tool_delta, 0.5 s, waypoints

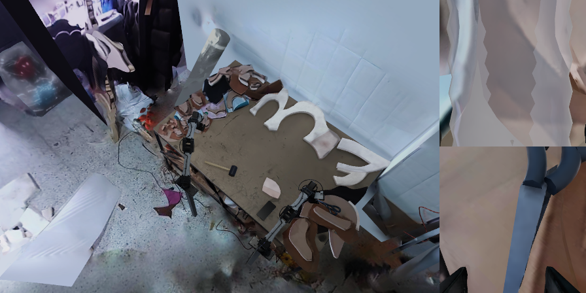R 821 2486 762, 72 67 -18, -24 -1 -97, 51. L -195 2477 1463, 14 93 33, 92 0 -39, 97. Camera 2525, 0 89 45, 100 0 0

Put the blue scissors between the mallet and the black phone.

R502502502500499500499 L480501520499493499501
